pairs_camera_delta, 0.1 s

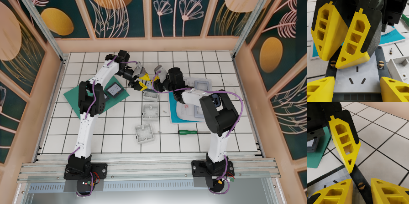R 5 -120 1009, -68 -31 67, 67 -63 39, 20. L -39 -103 1003, 87 40 28, -22 84 -50, 50. Camera 933, 0 -49 -87

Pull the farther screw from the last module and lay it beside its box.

R: position x=-5 y=-4 z=+1 rotation rx=+0.5 ry=-0.5 rz=-0.1 grip=+1 | L: grip=-6
